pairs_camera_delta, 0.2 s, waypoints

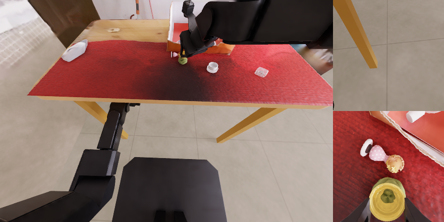R 74 -223 409, -27 -3 96, 88 -41 24, 29. L -220 -101 634, -3 -50 87, 99 12 10, 99. Base. Camera 286, 0 -50 -86

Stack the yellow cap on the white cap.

R: position x=+0 y=-11 z=-28 rotation rx=-0.5 ry=+0.4 rz=+0.8 grip=-12 | base forward=+0 left=+0 turn_left=+0.0
